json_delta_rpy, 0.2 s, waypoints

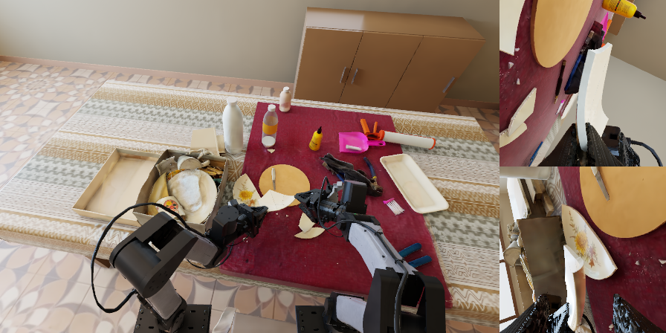R 323 -153 131, 58 64 -50, -30 -40 -87, 44. L 308 -36 98, 65 -71 -26, 44 7 90, 7. Camera -90 16 820, 63 0 -78, 1 -100 1

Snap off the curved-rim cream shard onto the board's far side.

{"right": {"position": {"x": 15.0, "y": 0.1, "z": 0.0}, "rotation": {"roll": 0.6, "pitch": 0.3, "yaw": -0.2}}, "left": {"position": {"x": 0.1, "y": 0.2, "z": 0.0}, "rotation": {"roll": 0.0, "pitch": -0.1, "yaw": -0.1}, "grip": 0.00}}
